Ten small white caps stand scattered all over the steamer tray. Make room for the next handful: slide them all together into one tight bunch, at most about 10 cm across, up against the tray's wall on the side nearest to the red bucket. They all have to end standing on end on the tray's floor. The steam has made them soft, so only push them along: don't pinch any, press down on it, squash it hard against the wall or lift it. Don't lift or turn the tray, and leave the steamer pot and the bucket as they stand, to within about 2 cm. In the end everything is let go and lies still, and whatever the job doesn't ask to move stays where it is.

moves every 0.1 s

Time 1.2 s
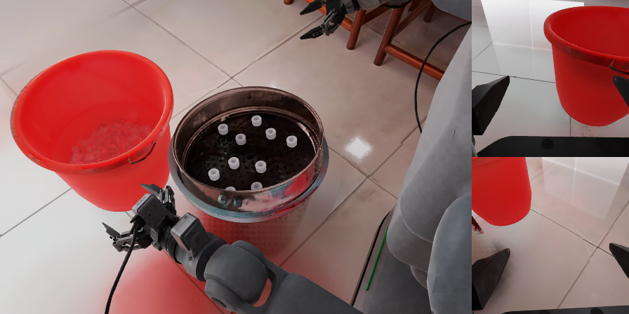C555 R541677480418557507509500600102e673633417 L443679348424528558560495580102e578670258

R495493488499501498460
R490487475498501496460
R485481467499500496460
R485483467499500496460e504484511
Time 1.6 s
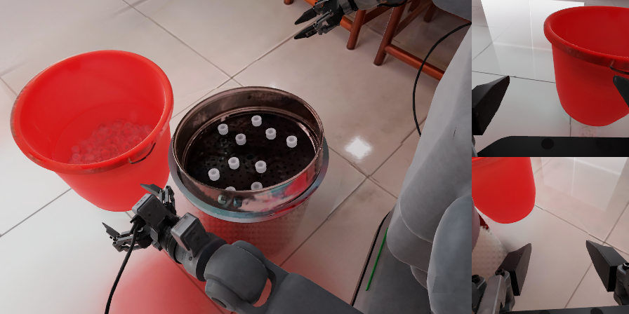C555 R537673471422562508511502599054e673632418 L443679348424528558560495580102e578670258

R484484465498501496460e508462524
R491493473499500495465
R491495473499499495481
R488494470498501495492
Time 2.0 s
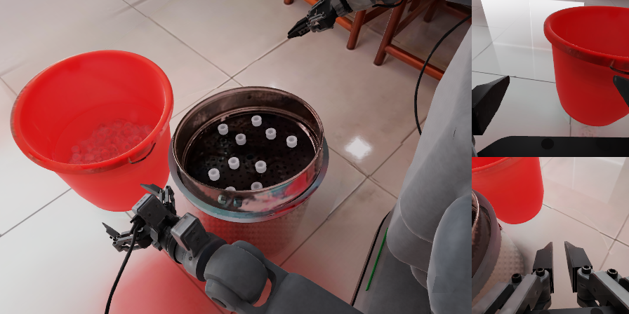C555 R532669461426566508514504599013e674619427 L443679348424528558560495580102e578670258

R490495473499500495500e495461527
R491496472499500495500e491465527
R488495470499501494500
R488495469499500495500
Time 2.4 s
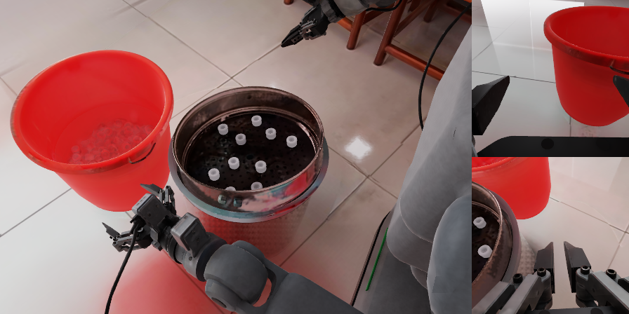C555 R528667450431572508517506598012e669605439 L443679348424528558560495580102e578670258

R489496469499500495500
R488497467498502494500e470466532
R487496469499501495500e468462531
R488498469499500495500
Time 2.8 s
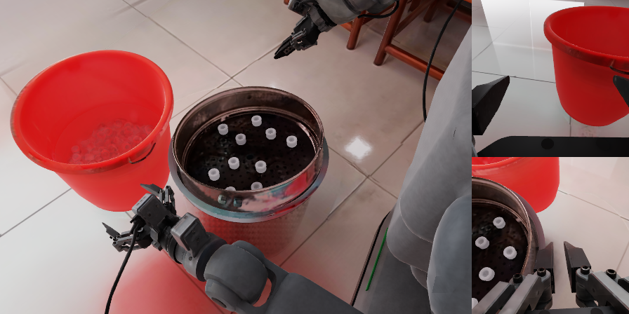C555 R523666438437577508520507598012e657593450 L443679348424528558560495580102e578670258

R488500467498502494500
R488499470499501494500
R489500470499501494500
R487500469498502494500
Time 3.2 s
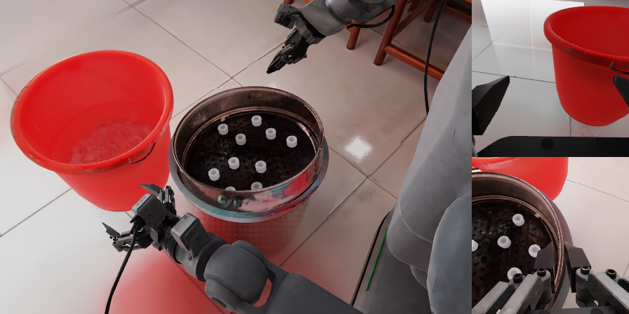C555 R519666425445583507525509596012e637577459 L443679348424528558560495580102e578670258

R486501465498502493500
R491500480500501496500
R491501481500501496500
R489504473498503493500
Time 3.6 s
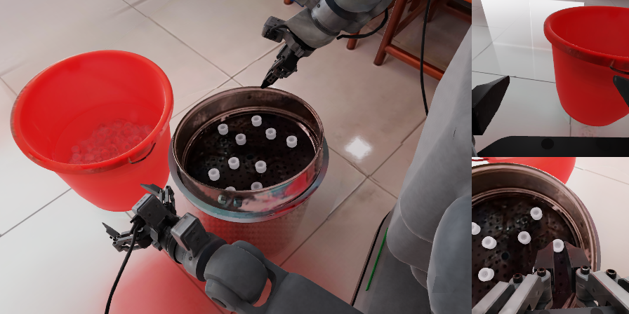C555 R516666416451587507529509595012e618566461 L443679348424528558560495580102e578670258

R485503467499503493500
R489502482500502497500
R490504481499502496500
R489507474498504492500
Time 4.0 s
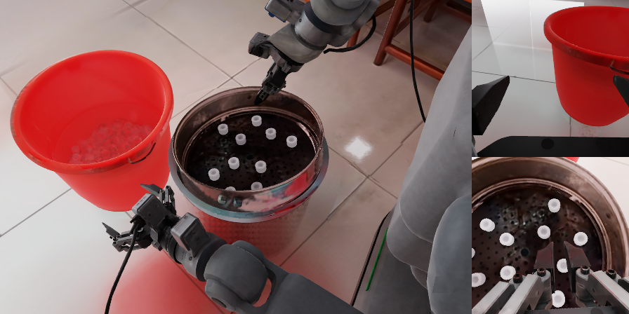C555 R512669403461592507534508594012e596560458 L443679348424528558560495580102e578670258

R484506467498504492500
R488503482499503496500e469511495
R489506482499503495500e471519496
R491511476498505492500
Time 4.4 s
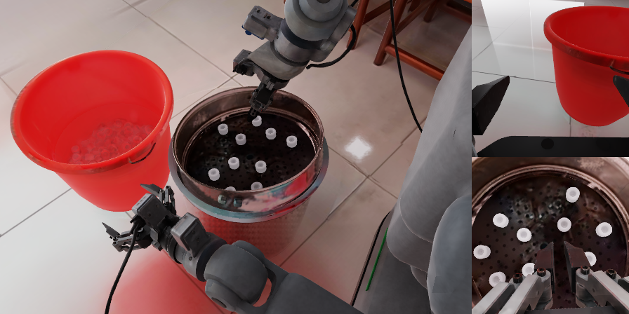C555 R508671394471595507540506592012e579563455 L443679348424528558560495580102e578670258

R488510473498504492500
R491506486499503496500e480537500
R494508486498503497500
R496509487499502497500
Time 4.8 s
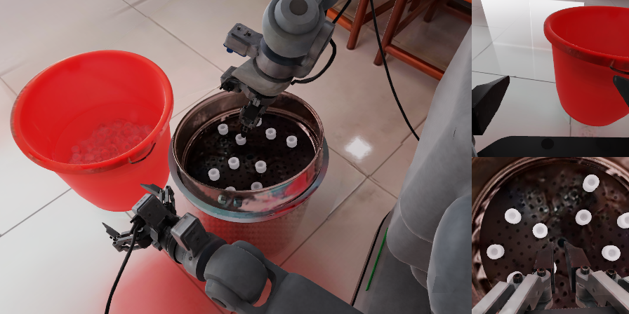C555 R506675387478597506544504590012e569573453 L443679348424528558560495580102e578670258

R495509488499502497500e485522496
R497508491499502498500e490523498
R497506492499502498500
R497505493
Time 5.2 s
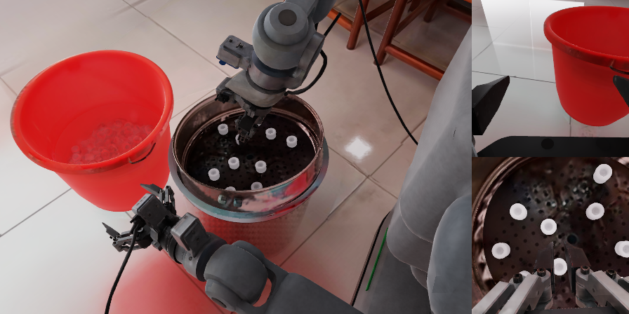C555 R505678383481598506546503589012e565579451 L443679348424528558560495580102e578670258

R496504494e493515497
R498505495500501498500e495518498
R499505493
R498503495
